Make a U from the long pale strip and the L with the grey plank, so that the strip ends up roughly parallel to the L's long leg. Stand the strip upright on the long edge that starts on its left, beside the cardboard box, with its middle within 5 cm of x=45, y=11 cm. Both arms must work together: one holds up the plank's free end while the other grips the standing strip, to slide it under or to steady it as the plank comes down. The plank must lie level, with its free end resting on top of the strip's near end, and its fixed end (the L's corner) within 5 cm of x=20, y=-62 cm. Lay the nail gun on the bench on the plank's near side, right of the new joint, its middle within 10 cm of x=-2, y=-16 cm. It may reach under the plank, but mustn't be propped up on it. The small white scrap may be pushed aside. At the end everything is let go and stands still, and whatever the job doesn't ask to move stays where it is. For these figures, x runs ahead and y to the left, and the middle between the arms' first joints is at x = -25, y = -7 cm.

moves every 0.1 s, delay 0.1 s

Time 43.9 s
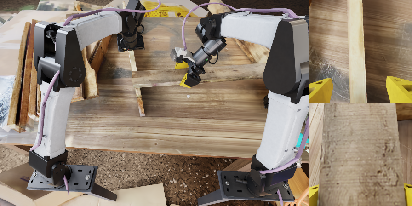C554 R518611364437577489486503599075 L467612415488580559598501519060

R500505498500498498490 L490523515
R500505498 L494516514
R500505498501497499490 L498509513501502498500
R500506498501497499490 L501509513501502498500
R500506498501497498490 L500509510
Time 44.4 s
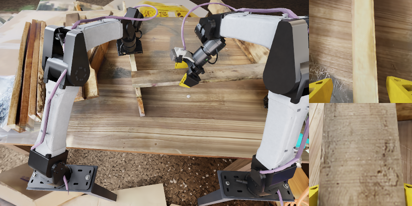C554 R518611364437577489486503599075 L464619420487580559598501520060

R499506498502496499490 L498510508
R499507498502496499490 L497510507
R499507498502496499490 L497510508
R499507498502496499490 L498510508
R499507498502496499490 L498511508
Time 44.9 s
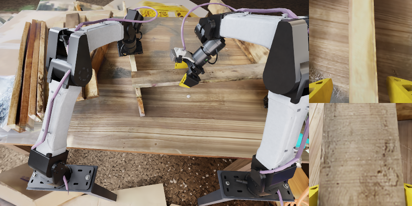C554 R518612363438578489486503599075 L463622422487580559598501521060

R499505499502496499490 L499509506
R499504499502496500490 L499506505
R500503500502497500490 L499504504
R499502500502497501490 L498502504
R499502500502497501490 L498503503
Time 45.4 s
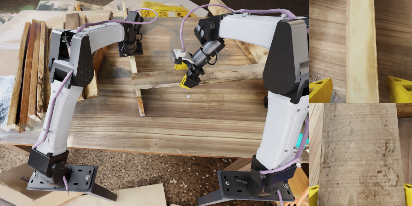C554 R519613363439579489485503599075 L464623423487580559598501521060

R498500500502497501490 L498504502
R498500500502497502490 L498505502
R498500501501497502490 L500504501
R498500501501498502490 L501502500
R498500501501498502490
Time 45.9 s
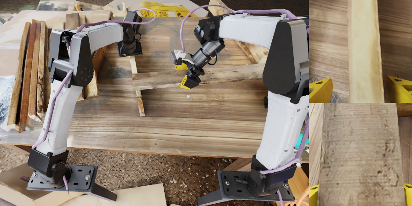C554 R519613363440579489485503599075 L463625424488580558598501519060

R497499501501498502490
R497499501501498502490
R497499501501498502490
R497499501
R497499501
R496499501
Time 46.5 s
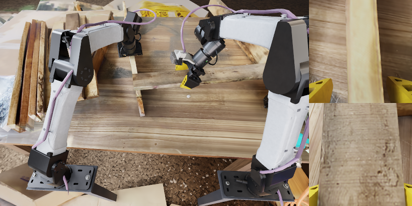C554 R519613363440579489485503599075 L463625424489581558598501519060

R496499501
R496499501
R497499501
R497499501
R496498500
R496498500
R497498500
R497498500
R497498500
R497498500
R497498500 L502499500501500500460
R497498500 L504499501501500500460
R496502500501499501490 L503499501501500500460
